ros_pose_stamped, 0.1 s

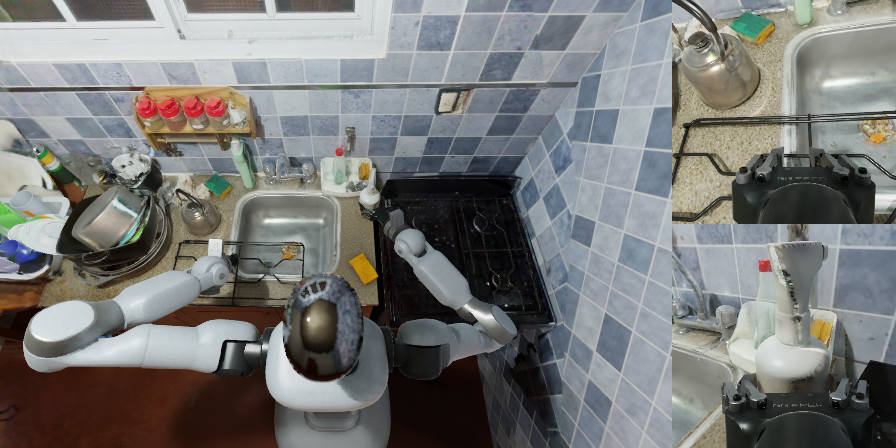R 602 -148 254, 84 39 -37, 42 -91 0, 78. L 371 363 251, 56 12 -82, 0 -99 -14, 32. Camera -130 -22 1406, 47 0 -88, 0 -100 0
right_pose: {position: {x: 0.6018, y: -0.1476, z: 0.2542}, orientation: {x: -0.810, y: -0.177, z: -0.546, w: 0.120}}
right_gripper: {position: 0.0782}
left_pose: {position: {x: 0.3709, y: 0.3632, z: 0.2514}, orientation: {x: -0.954, y: 0.018, z: -0.290, w: 0.068}}
left_gripper: {position: 0.0316}

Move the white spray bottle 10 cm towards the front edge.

right_pose: {position: {x: 0.5780, y: -0.1444, z: 0.2546}, orientation: {x: -0.809, y: -0.177, z: -0.547, w: 0.121}}
right_gripper: {position: 0.0604}
left_gripper: {position: 0.0318}
